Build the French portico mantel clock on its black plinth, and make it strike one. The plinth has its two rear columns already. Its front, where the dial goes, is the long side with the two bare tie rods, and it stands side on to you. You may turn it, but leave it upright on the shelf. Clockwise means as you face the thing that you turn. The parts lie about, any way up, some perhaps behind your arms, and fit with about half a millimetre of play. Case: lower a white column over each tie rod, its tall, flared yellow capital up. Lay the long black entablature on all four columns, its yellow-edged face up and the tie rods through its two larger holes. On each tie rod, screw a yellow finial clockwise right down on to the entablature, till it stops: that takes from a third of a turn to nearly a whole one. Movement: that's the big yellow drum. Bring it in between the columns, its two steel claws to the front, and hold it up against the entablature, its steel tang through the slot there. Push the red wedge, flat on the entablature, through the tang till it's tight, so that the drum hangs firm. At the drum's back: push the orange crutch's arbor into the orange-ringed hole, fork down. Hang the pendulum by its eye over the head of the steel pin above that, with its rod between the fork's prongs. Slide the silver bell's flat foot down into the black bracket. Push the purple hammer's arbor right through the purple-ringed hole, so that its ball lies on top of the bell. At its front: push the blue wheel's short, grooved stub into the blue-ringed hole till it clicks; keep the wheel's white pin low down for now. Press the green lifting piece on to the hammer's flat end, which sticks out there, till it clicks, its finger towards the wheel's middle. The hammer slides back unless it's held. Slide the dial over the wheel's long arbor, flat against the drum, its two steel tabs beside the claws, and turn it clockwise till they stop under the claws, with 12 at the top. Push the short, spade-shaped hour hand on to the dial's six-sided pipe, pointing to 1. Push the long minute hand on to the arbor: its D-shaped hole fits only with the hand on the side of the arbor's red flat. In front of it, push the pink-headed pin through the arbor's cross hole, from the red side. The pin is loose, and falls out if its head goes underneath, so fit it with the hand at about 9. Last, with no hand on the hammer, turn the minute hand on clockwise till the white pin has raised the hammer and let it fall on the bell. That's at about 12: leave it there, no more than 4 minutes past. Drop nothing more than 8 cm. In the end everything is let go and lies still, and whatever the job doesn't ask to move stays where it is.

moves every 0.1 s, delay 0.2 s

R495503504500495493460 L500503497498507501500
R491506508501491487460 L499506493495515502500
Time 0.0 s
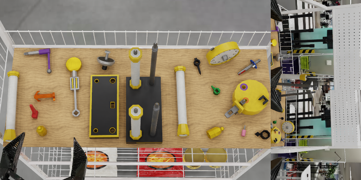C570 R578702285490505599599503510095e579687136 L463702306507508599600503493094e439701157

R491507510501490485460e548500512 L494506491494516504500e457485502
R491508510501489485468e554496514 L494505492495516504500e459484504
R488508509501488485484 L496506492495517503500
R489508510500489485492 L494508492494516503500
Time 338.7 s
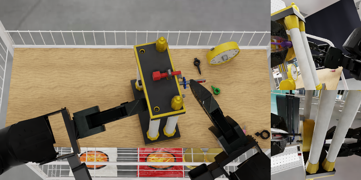C570 R533715335444450566512416447007e594689234 L515716323594496533494596529013e419663246

R500500500500500500500
hold
hold
hold
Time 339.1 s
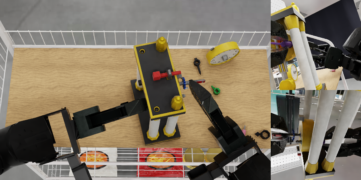C570 R533715335444450566512416447007e594689234 L515716323594496533494596529013e419663246

hold
R501500500
R502500500
hold
R501500500
R499500499
R498500499
R495500499
R493500498
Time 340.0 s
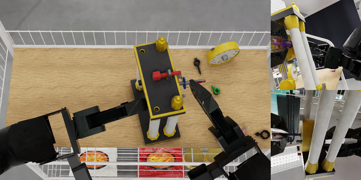C570 R533715335444450566512416446007e594689234 L515716323594496533494596529013e419663246

R492500498
R500500500
R500500500
hold
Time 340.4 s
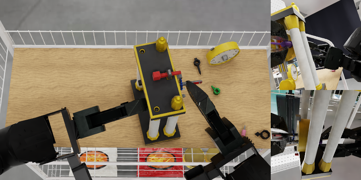C570 R531715334444450566512416446007e594689234 L515716323594496533494596529013e419663246

hold
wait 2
R500500499
R501500499501501500500
hold
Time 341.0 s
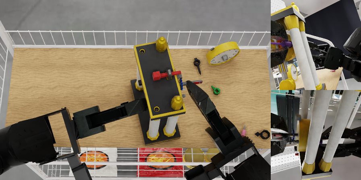C570 R531715334444450566512416446007e593689234 L515716323594496533494596529013e419663246

hold
R500500499
R498500499
R495500499
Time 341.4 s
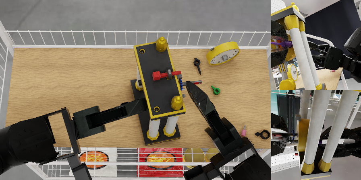C570 R531715334444449566511417446007e593689234 L515716323594496533494596529013e419663246

R492500498
R492500498
R500500500500500500500
hold
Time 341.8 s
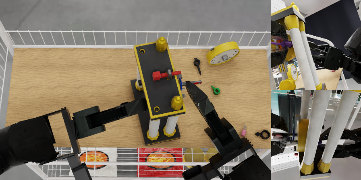C570 R531715334445449566510417445007e593690233 L515716323594496533494596529013e419663246

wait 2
R498500499
R497500498499498500500
R495500498
R493500498
R492500497
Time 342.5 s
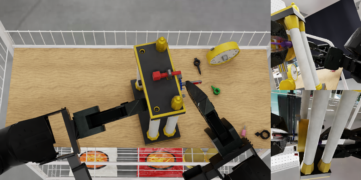C570 R531715334445450567511417446007e593689233 L515716323594496533494596529013e419663246

R490500497
R490500497
R490500497
R491500497
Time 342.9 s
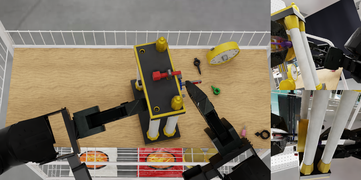C570 R530715334445450567510417446007e593689233 L515716323594496533494596529013e419663246

R492500497
R492500497
R493500497
R493500497
R493501497
R493501497
R493500497
R493500497
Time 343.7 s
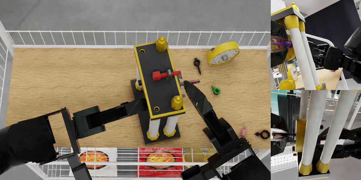C570 R530715334445450567510417446007e593690233 L515716323594496533494596529013e419663246

R493500497
R494501497
R495501497
R495501497
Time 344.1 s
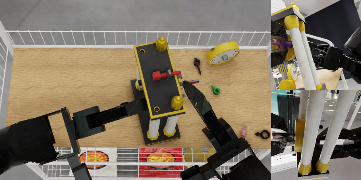C570 R529715334445450567511417446007e593690233 L515716323594496533494596529013e419663246

R498500498
R501500499500500500500
R503500501
R505500501
R505500501
R506500501
R507500501
